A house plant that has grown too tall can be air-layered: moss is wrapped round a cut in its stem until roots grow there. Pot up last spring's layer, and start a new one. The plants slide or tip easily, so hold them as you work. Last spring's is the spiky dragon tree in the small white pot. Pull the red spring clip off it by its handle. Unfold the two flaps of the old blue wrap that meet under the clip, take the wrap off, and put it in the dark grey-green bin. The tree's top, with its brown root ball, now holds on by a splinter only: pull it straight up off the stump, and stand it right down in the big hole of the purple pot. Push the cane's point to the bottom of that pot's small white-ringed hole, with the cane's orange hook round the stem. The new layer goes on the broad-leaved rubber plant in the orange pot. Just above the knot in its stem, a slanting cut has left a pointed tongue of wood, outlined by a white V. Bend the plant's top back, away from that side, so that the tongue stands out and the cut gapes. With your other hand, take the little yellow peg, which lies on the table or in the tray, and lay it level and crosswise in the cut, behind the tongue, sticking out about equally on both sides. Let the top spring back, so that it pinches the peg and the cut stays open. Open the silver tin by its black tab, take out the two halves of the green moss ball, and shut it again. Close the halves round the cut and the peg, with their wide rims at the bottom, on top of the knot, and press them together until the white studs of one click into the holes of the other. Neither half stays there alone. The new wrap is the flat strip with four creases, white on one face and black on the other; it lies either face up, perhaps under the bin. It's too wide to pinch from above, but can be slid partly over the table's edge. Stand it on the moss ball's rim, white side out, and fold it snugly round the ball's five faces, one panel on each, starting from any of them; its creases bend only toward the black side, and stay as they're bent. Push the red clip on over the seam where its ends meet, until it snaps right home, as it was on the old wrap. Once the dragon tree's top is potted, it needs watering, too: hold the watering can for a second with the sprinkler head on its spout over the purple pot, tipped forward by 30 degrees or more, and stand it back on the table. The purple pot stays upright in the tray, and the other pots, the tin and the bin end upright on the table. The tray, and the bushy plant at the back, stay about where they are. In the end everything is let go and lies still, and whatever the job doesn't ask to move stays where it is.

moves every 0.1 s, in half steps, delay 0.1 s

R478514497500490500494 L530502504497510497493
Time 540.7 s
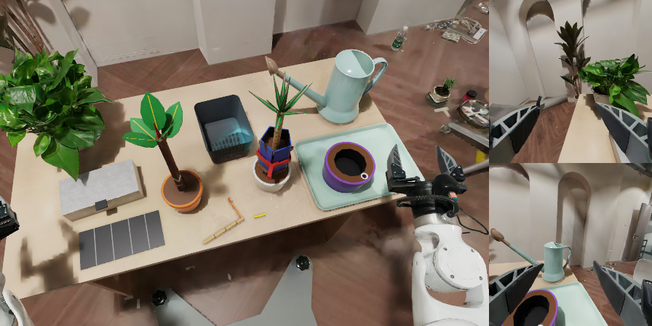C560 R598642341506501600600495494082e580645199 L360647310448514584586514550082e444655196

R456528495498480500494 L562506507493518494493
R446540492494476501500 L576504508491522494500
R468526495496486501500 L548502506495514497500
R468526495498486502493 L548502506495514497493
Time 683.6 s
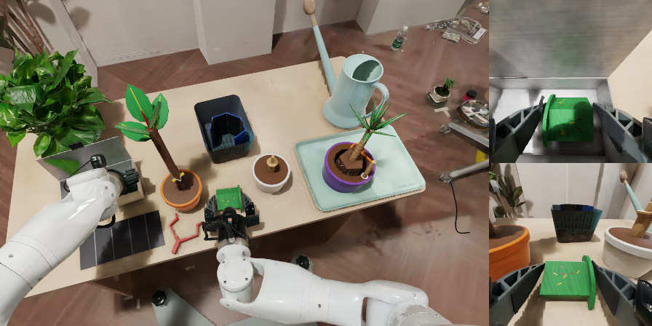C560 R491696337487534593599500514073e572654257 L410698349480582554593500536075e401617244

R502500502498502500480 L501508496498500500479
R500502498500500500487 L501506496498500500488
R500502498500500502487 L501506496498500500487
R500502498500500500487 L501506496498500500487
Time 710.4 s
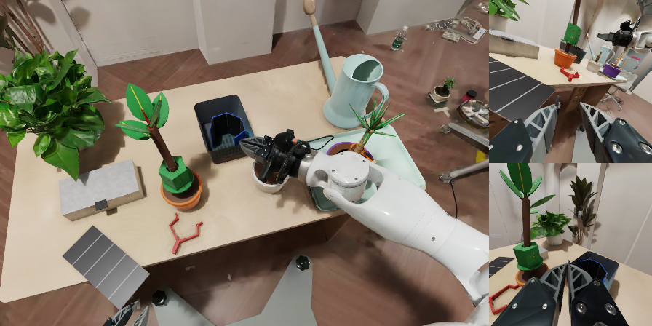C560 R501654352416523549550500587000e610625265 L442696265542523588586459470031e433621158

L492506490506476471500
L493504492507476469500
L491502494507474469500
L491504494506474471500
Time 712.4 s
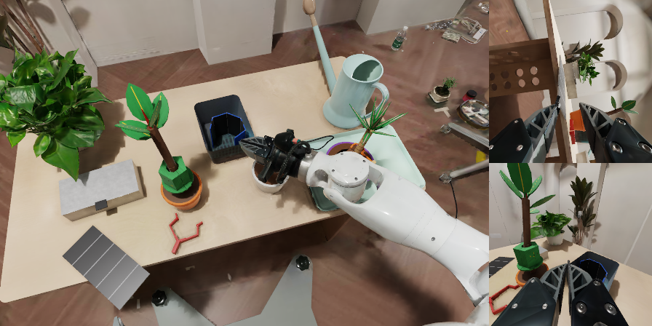C560 R501654352416523549550500587000e610625265 L429697258458498591507400501031e469631159

L496500499504486482500
hold
hold
hold
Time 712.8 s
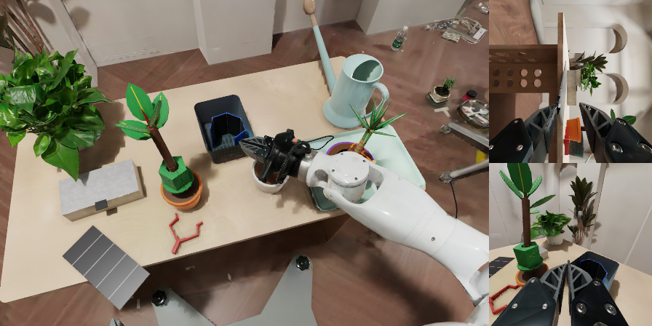C560 R501654352416523549550500587000e610625265 L428697258453500588500400500031e473632160

L497516512
L494532519
L490532528
L487524530
L483512533500500500495
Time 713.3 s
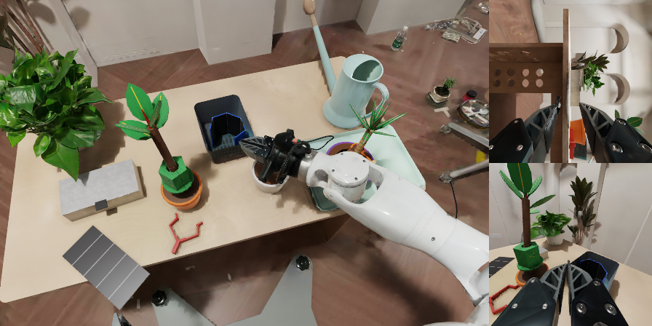C560 R501654352416523549550500587000e610625265 L427703263453500588499400500031e472636163

L479504532500500502495
L482500527500500502493
L485500523500500500495
L491498512500500500475
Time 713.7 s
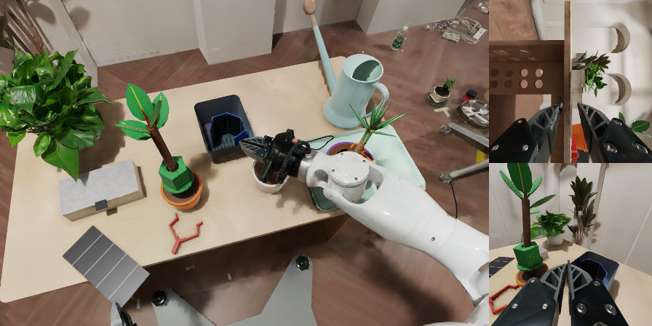C560 R501654352416523549550500587000e610625265 L424704268453501588499400501023e471639166

L495496505502500502477
L498498502500500502490
hold
hold
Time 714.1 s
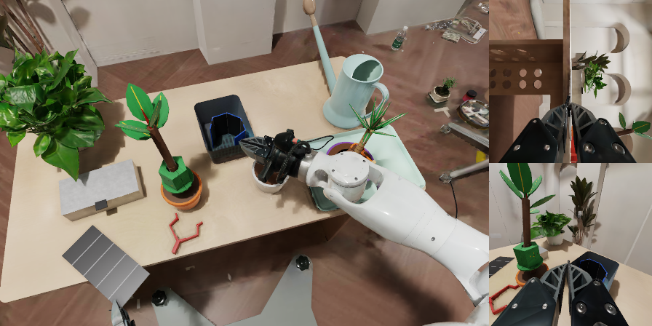C560 R501654352416523549550500587000e610625265 L424703269452500588500400500003e470639166

hold
L498462500
L498422500
L497400503500504508498
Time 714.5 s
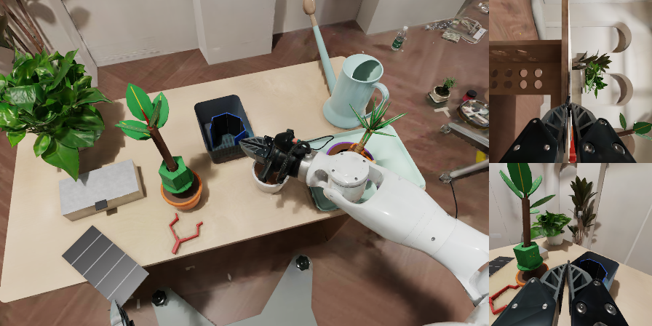C560 R501654352416523549550500587000e610625265 L424697268453502588500400502003e470636163

L496404507499506514498
L494428511493510525498
L493450513489512532498
L491462514488512534498
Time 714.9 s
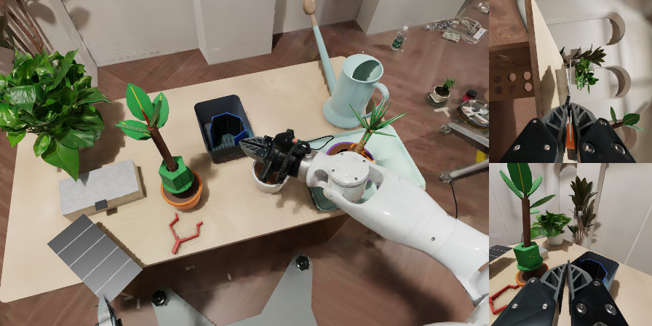C560 R501654352416523549550500587000e610625265 L423683270458500591516402507003e469628157

L491466512488514534498
L493466513488514534498
L491468512488512534498
L493468515488512534498
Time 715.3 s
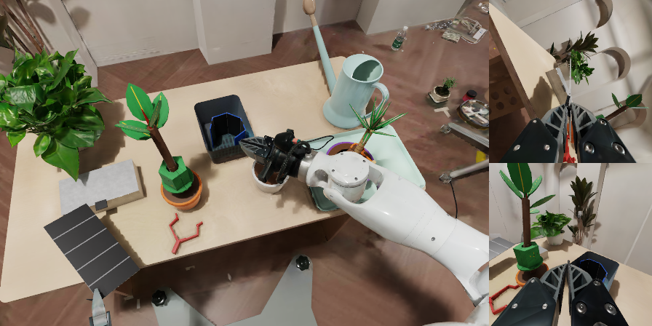C560 R501654352416523549550500587000e610625265 L421678272467500594540410514003e463625154

L493468515486514534498
L493466515486514534498
L491464512488514536498
L493466513488514534498
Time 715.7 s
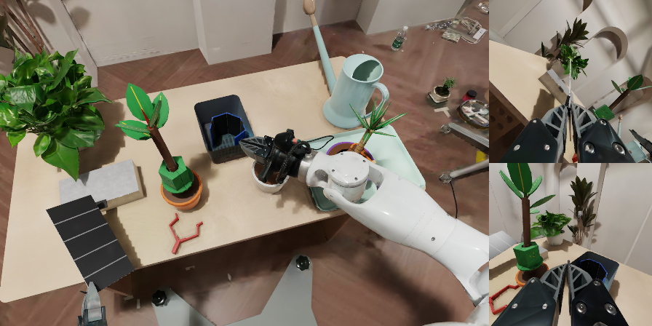C560 R501654352416523549550500587000e610625265 L420672275476503597563424517003e457622152

L493468513488514534498
L493466515488514534498
L493466515488514534498
L495466515488514534498
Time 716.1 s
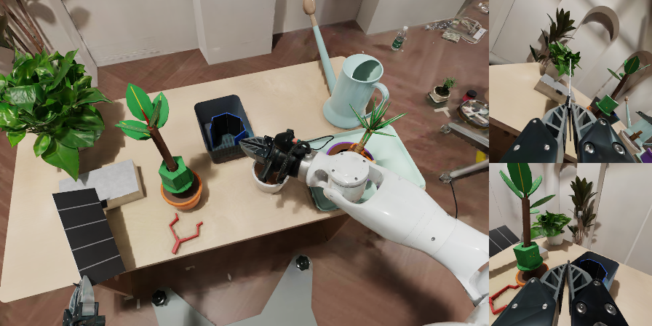C560 R501654352416523549550500587000e610625265 L418667277485507599581444517003e451618151

L495468513488514534498
L495468513488514534498
L493468513486514534498
L493466515486514536498
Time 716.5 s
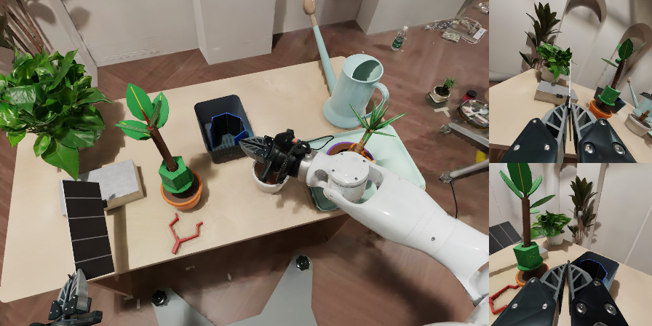C560 R501654352416523549550500587000e610625265 L417662280491515599593467513003e446614150

L495466515488514536498e494492499
L495468515490512535498e502500500
L491468514494510536498
L490472516496510538498
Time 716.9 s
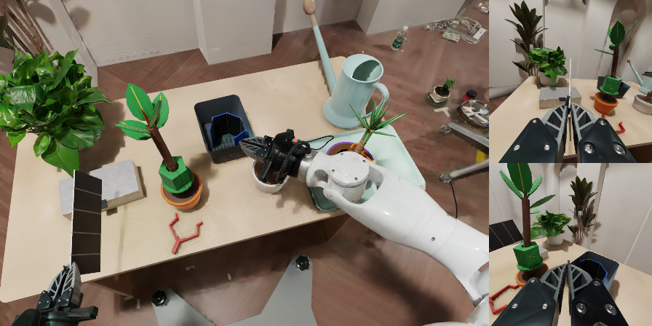C560 R501654352416523549550500587000e610625265 L415657282495521598600493506003e443612150

L492476517498510538498
L492480517500510537498e498518508
L492482519502510537498e502524509
L488484518504508538498
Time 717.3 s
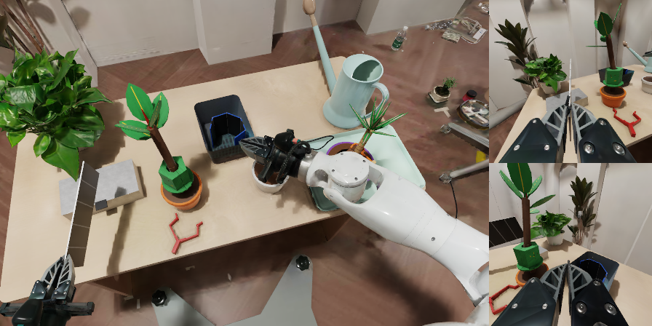C560 R501654352416523549550500587000e610625265 L413653285496522598598521499003e440613151

L488486518506506538498
L490486518506508536498
L494488519506508536498
L492490519506508536498
